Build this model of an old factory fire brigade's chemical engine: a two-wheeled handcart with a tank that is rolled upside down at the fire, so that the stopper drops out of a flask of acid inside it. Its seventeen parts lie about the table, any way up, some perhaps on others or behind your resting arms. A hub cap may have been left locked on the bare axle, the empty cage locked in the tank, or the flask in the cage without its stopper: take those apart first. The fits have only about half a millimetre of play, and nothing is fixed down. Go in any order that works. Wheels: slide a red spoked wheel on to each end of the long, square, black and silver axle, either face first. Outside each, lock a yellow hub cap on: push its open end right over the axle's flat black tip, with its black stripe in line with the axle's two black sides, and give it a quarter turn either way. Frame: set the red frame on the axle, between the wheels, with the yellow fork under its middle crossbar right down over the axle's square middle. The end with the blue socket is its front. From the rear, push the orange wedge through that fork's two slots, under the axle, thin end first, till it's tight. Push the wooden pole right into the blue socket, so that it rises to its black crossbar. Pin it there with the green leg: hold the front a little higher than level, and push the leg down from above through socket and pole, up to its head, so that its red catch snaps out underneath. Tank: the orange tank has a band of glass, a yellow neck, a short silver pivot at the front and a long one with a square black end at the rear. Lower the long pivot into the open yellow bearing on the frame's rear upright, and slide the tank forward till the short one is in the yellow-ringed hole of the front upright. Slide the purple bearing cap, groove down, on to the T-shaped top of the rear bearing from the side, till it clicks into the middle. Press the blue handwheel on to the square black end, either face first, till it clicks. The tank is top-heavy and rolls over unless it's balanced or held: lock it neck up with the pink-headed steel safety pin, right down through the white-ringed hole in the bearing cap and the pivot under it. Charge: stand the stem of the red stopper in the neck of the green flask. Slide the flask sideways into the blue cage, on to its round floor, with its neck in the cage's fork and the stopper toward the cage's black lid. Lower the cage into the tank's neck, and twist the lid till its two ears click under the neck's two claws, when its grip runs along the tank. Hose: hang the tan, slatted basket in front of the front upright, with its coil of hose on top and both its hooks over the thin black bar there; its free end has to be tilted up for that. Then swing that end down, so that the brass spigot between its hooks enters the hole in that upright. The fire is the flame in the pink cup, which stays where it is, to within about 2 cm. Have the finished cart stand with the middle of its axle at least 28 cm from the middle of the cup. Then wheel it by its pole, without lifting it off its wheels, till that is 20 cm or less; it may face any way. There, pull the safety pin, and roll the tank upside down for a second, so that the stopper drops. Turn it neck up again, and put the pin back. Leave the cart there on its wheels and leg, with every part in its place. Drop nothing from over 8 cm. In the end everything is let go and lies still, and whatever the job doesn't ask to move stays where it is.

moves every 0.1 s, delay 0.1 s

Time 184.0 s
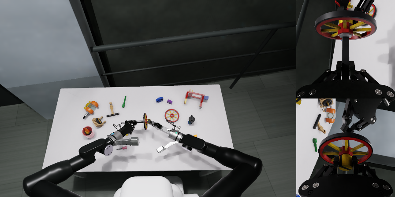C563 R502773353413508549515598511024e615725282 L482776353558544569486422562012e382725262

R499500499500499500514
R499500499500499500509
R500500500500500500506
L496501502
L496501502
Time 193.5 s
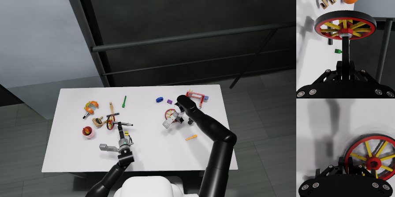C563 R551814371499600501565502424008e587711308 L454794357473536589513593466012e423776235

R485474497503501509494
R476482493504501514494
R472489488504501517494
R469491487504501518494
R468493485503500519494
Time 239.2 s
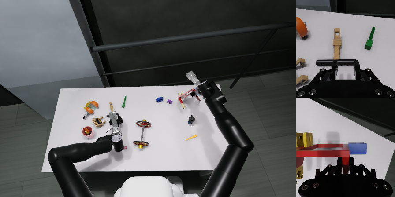C563 R578777407503589546415526455012e599704302 L441807377479548585403500476027e402724290

R488490501501488495490 L488511510503499501500
R484490499501484494490 L494511508
R481489498501482494490 L496508505
R482488498501482493490e496480501 L498503501
R483488498501482493490e496481500 L500500500
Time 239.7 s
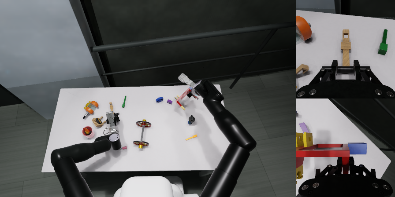C563 R571774406499588547430533436012e598698302 L438811380478545586403500476027e404728290

R482487498501482492490
R481489497501482493490
R480490496501481493490
R482491495502482493490
R481491495502482493490
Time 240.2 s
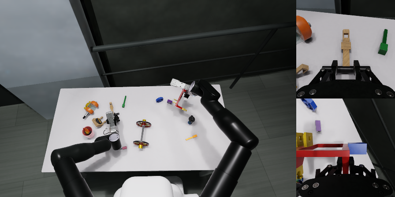C563 R562769404494588548463543418012e597691302 L438811380478545586403500475027e404728290

R481492493501482494490
R483492493502482493490
R484493494502484494490
R486495494501487495490
R489495495501489496490
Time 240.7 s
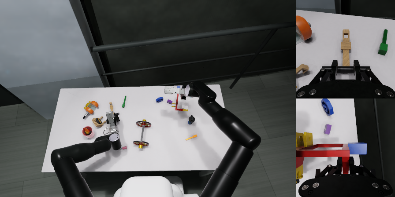C563 R553766400489587548493547412012e596686301 L438811380478545586403500475027e404728290

R492497497501493497490
R495497498501495498490
R494498497501494498490
R493497497501493497490
R494497497501493497490
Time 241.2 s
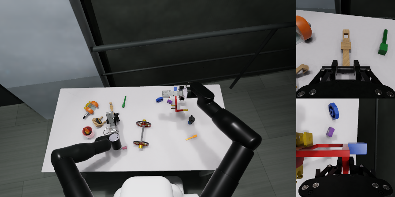C563 R550766398487587548506549413012e596685300 L438811380478545586403500475027e404728290

R493497497501494498490e502501499
R495498497501495498490e502502499
R497499499
hold
hold
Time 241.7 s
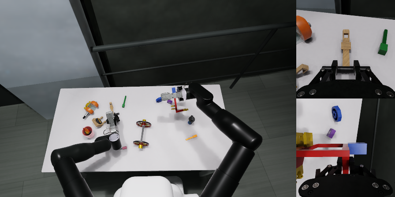C563 R548765397487587548513549414012e597684300 L438811380478545586403500475027e404728290

hold
R493499496501493497490
R486498491502485494490
R482497488502482494490
R482496489503483494490
R482496488503483493490
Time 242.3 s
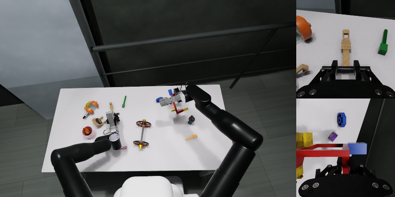C563 R542764393483586547536550422012e596682299 L438811380478545586403500475027e404728290

R482497488503482493490
R482497488504482493490
R482497487504483493490
R481498486504482494490
R481498486504482494490e501498498
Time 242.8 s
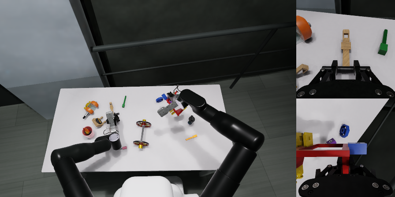C563 R533763387478586547565549442012e596679298 L438811380478545586403500475027e404728290

R483499485504483493490
R482499484504483494490
R482500484504483494490
R482500484504483494490
R481500483505482493490
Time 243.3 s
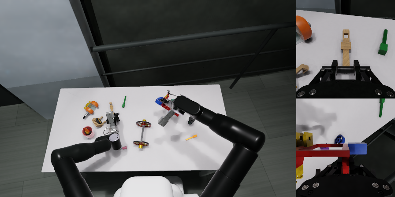C563 R524764379474585546585543469012e596677297 L438811380478545586403500475027e404728290

R482500483505482493490
R482501482505483494490e501500499
R482501482505483494490e502502500
R481503480505483494490
R482503480505483494490
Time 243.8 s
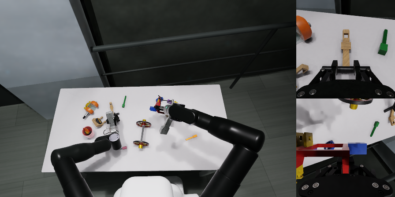C563 R516764370469584546594533502012e595675297 L438811380478545586403500475027e404728290

R482503479505482494490
R482503480506482494490
R482504479506483493490
R482504478506483493490
R482504477506483494490e498502502
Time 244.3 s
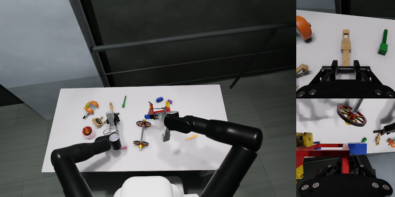C563 R507766360465582545592520535012e593674298 L438811380478545586403500475027e404728290

R484505479506484494490e499504503
R489504485503490497490
R491504487502493498490
R491504488503492497490
R491504487503492497490
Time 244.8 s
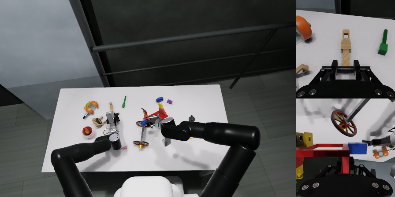C563 R502768352462582544584511553012e592674298 L438811380478545586403500475027e404728290

R494503490502494498490
R495502493502495499490
R497501496501497499490
R497501496501498499490
R496501495502497499490e501504502
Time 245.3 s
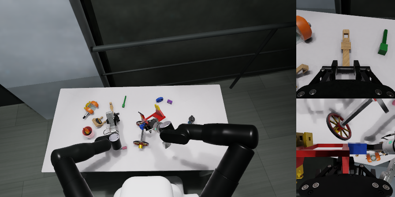C563 R500769349461581543580507560012e591674299 L438811380478545586403500475027e404728290

R496502493502496498490e501504502
R496503492501496499490
R497501496
R499500498
hold
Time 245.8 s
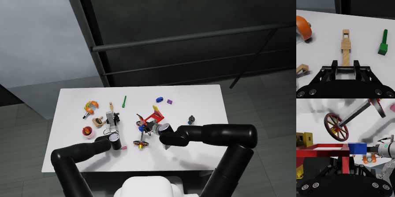C563 R498770346460581543577504564012e591674299 L438811380478545586403500475027e404728290

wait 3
L500502504
L499504508501500501500
L498507512
L497509513
L496507512
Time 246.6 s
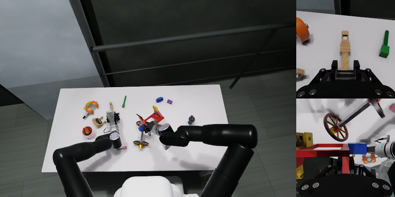C563 R498770346460581543577504564012e591674299 L437813384478544587403499475027e406729291

L497506510
L498505508
L498504506
L498503504
L499504505
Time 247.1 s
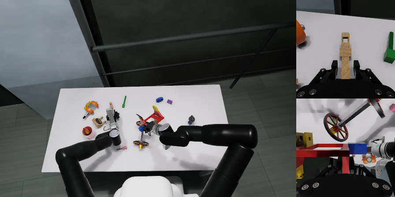C563 R498770346460581543577504564012e591674299 L436814388477544587403499475027e408731292

L499504506
L499504505
L499502503500500500473
L500502500500501500473
L500501500500501500484
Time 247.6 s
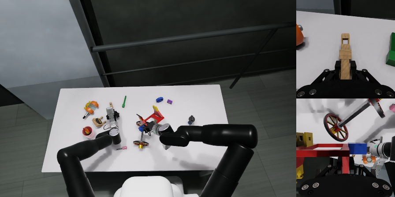C563 R498770346460581543577504564012e591674299 L436816390478544587403499475013e409732292

L499501500500500500487
L499501500500500500487
L499501499499500500487
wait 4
R504501507499501501490 L499494500
R508502514499501502490 L500488500
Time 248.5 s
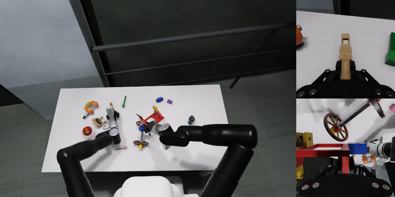C563 R498770347459581542577505564012e591675299 L436815390478545586403499476013e408730292

R517504525499505502490 L501478501
R521506529498508502490 L503472501500502500490
R516505522499507501490 L502477501
R511504515499506500490e504509502 L506480496497506498490
R509504513499506500490e503509503 L512482489493511496490
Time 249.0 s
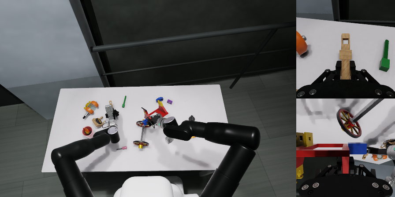C563 R505771358461580545582507557012e593677299 L437807388483549586402499481013e403724290

R506503509500504500490 L513479487492513495490
R502502503 L515481485492514495490
L515482484491515495490e477484481
L515482484491515496490e480486481
L515480486492514495490
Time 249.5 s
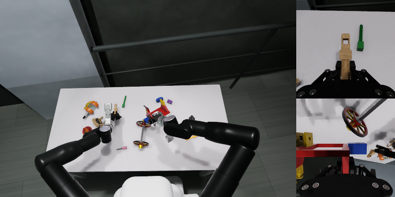C563 R507772360463580546584507554012e594679299 L445801379509564576400507506013e392715282

L517480486491515494490
L515480486491515495490
L514480487492515495490
L515481487492515495490
L513482487491514496490
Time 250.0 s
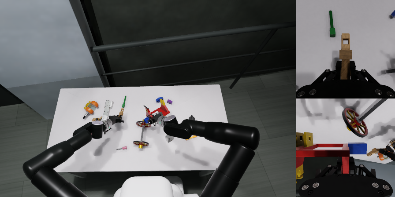C563 R507772360463580547584507554012e594679300 L455794369536575556408521532013e388708277

L513482487491514496490
L514481487491514495490
L514482487492515495490
L514483488492515496490
L514484487491515496490
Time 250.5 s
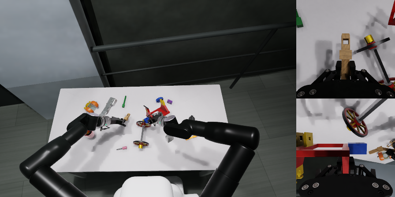C563 R507772360463580547584507554012e594679300 L463787359555578528422537550013e389704278

L515484487491515496490e511498513
L513485486491514496490e512498514
L516486486491514495490
L515487485491515496490
L513488487492514497490
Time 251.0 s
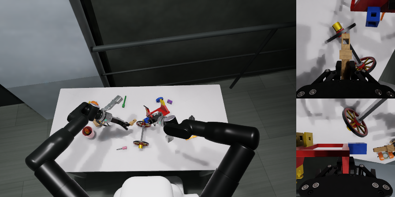C563 R507772360463580547584507554012e594679300 L472780349567575496442554561013e395701285

L507492493495509499490
L508495499497506499490
L510496500497505499490
L511497500497505499490
L509499499497505499490
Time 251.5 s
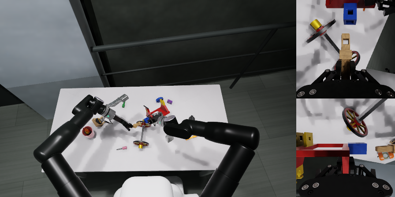C563 R507772360463580547584507554012e594679300 L477776347568571482452562563014e402700291

L504500500
L504501502
L505501504e507494504
L507501504e510494505
L505501506
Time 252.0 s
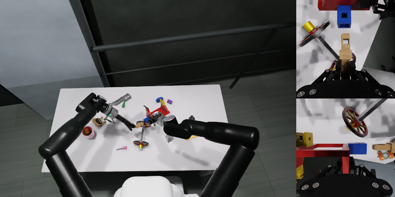C563 R507772360463580547584507554012e594679300 L480776347568570478455564562014e406699294

L504500505
L503500503
hold
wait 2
L501500502
L502500503500499499490
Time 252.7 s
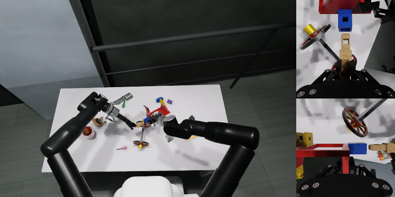C563 R507772360463580547584507554012e594679300 L481776348568571479454563563014e408698295

L503500504
L504501503
L505500503
L505500503
L506500503
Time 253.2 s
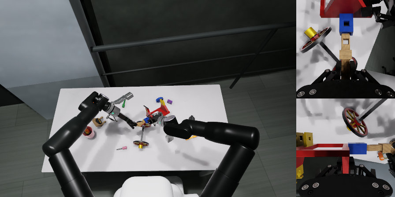C563 R507772360463580547584507554012e594679300 L483776350568570479454563562014e409699296

L507500503
L505500503
L505500503
L506501504
L506501504
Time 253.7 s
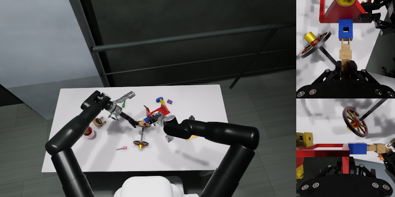C563 R507772360463580547584507554012e594679300 L486777352568570479454563562014e412700298

L505501503
L506500504
L506500503e508497504
R499499498 L506500504
R498499498 L507500505
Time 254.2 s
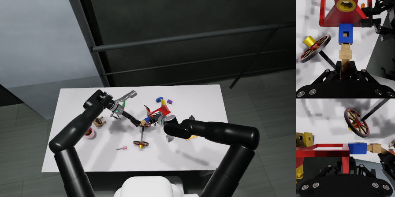C563 R508772360464581547584507553012e594679300 L488777353568570479454564562014e415700299

R497499498 L506500504
R497499498 L506500504
R497499498 L507500505
R496498497 L507500505
R494498496 L505499503
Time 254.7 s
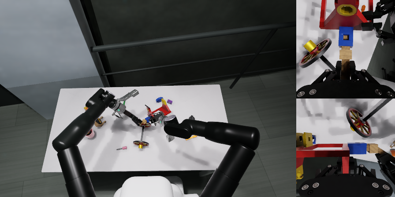C563 R509772361465581548585506552012e594679299 L490777355568570479454564562013e417700301

R493498495 L500500500
R492498495
R493498495
R496498498
R497498499
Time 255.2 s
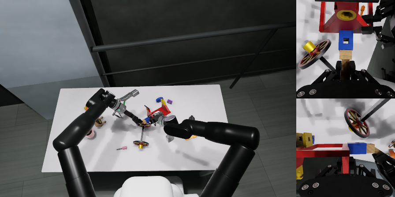C563 R508772360464581547584507553012e594679300 L490777355569570479454564562013e417700301

R497498499
R497498499 L499499501
R497498499 L497499500
R497498499 L498499500500500501514
R498499499 L499499500500500501509
L500500500500500501506
R504501502
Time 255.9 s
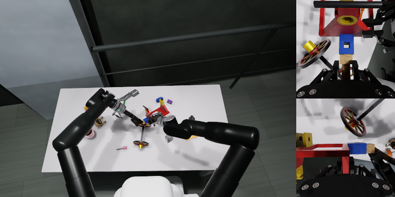C563 R506771359462580546584508554012e594679300 L490777355568570479454564562022e417700301

R504501502
R503501501
R502501501
hold
hold
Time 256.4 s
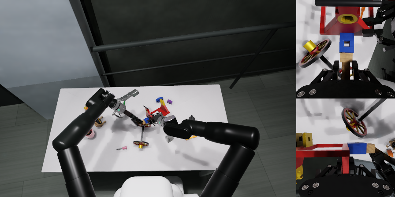C563 R507772360463581546584507554012e594679300 L490777355568570479454563562021e417699300

hold
L496496502
R499500500 L492491504
L484486509501500501500
L479483511502499502500
R499500496498498500490 L477495517507497503508
R498501494496495499490 L477508522512496504508
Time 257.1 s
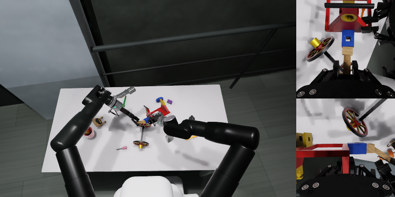C563 R507772359463581545583508555012e594679300 L482772359566573483451559564024e415697299

R498501491493492498490 L480518522514494504506
R498501489492489497490 L484520522514493503500
R498500493495492498490 L491513512509495501500
R498501492493493497490 L491515511508493502500
R497503485489490496490 L488519519512490503500
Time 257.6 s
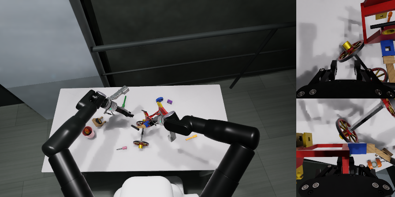C563 R506773354461587530576512564012e592677300 L474780368561579505440542568029e408699295

R496502485487490496490 L485522519513488503500
R496501486486491495490 L486522517512487503500e480520487
R496502486486492496490 L488520516511486503500e484521489
R496503486486493496490e483506511 L489520515510486502500
R497503489489495497490 L489520514509486503500
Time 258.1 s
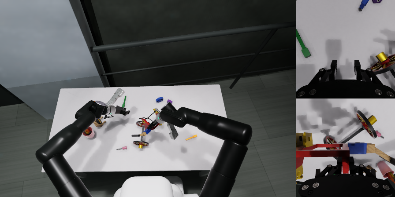C563 R505774345466594498565525572012e585677303 L465791380548578540421519558029e400706290

R496502492492497498490 L488520514508484504500
R498502495496499499490 L490519514507484504500
R498501498 L490519513506484504500
Re494493499 L490519513506483504500
R499500498e493492499 L492518512505484504500
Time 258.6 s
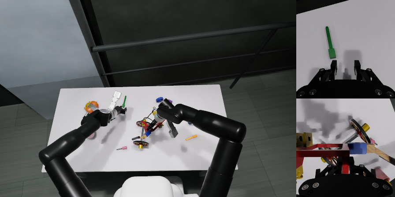C563 R504775343467594492564529571012e581678305 L457800389524575562405505532029e400713290

L497512506502491502500
L499511506501494501500e506514502
L495511509502493501500e507515503
L498513506502494501500
L498510505501495501500
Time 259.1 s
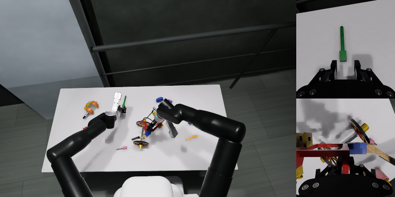C563 R504775343468594491564528572012e580677305 L455806393512573567402500518029e404719292

L499507504500497500500
L499506503
L499506503
L501507503501499500500
L500508503
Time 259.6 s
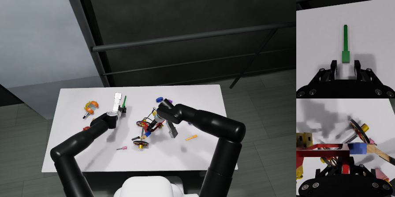C563 R504775343468594491564528572012e580676305 L454809394510572568401499515029e406722293

L500508502
L499505501
hold
hold
hold
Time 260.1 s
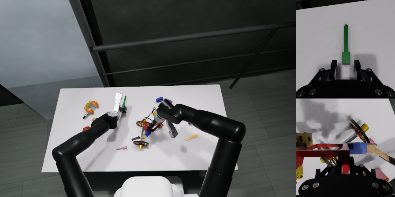C563 R504775343468594491564528572012e580676305 L454810395509572568401499515029e408723294

L501505502
L502508504
L502509506
L501509506
L500507506
L500507505
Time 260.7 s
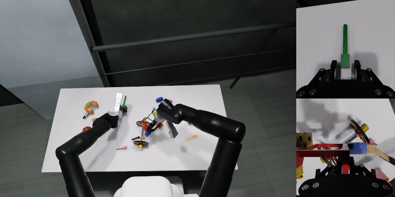C563 R504775343468594491564528572012e580676305 L455814398510572568401499515029e411725296

L500506505
L501506504
L501505504
L500503502500500500470
L499502501500499500470
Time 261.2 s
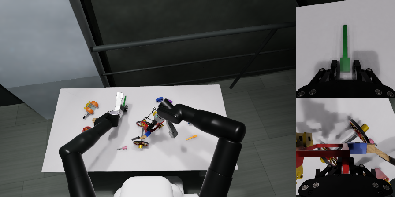C563 R504775343468594491564528572012e580676305 L455816400509572568401499515018e413726297

L499501500500499500482
L500501500500500500485
L500501499500500500485
L500501499500500500485
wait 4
L500495500
L500489501
L499478500501501501490
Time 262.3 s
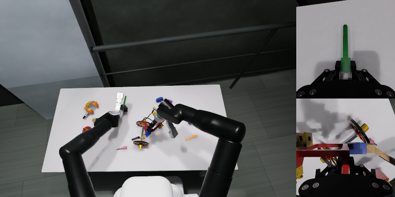C563 R504775343468594491564528572012e580676305 L455816399509573568401499515015e412725296

L498468501
L494470494505506502490
L491475486508510503490
L487484479509513505490
L490487478510515505490
